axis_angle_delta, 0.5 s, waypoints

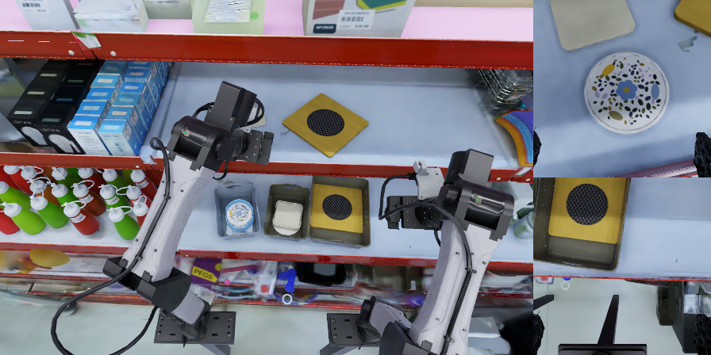R 192 -275 310, 42 1 -91, -1 -100 -2, 94. L 334 94 385, 64 -16 -75, -24 -97 0, 94. Camera -134 39 930, 56 1 -83, 1 -100 0

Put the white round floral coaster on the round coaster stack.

left position: 0.8 -1.2 0.8; rotation: -0.13 -0.72 0.68 2.0
